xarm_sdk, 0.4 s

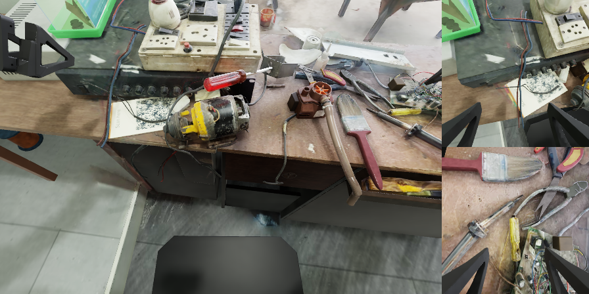R 549 -467 81, 8 53 -84, 99 2 10, 66. L 511 320 201, 64 -20 -74, -30 -95 0, 79. Base. Camera 217 26 410, 49 1 -87, 1 -100 0
right.set_servo_cartesian([548.8, -466.5, 81.2, 173.0, -31.8, 94.7])
right.set_gripper_position(561)
left.set_servo_cartesian([511.4, 320.0, 201.4, 179.8, -42.4, -17.3])
left.set_gripper_position(673)
base.move(0.0, 0.0, 0.0)

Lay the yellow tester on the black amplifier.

right.set_servo_cartesian([555.3, -452.0, 57.2, 178.2, -32.1, 96.0])
right.set_gripper_position(362)
left.set_servo_cartesian([511.4, 319.9, 201.4, 179.8, -42.4, -17.3])
left.set_gripper_position(677)
